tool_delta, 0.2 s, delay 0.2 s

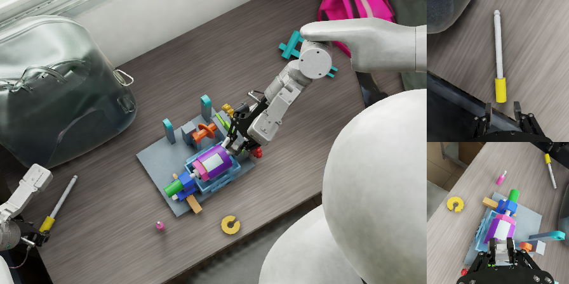R 46 1047 346, -55 70 -45, -81 -31 50, 17. L -387 1161 188, 8 97 21, 90 2 -43, 33. Camera 1220, 0 95 32, 100 0 0

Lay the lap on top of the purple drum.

R500518531492514530483 L500500500500500500501
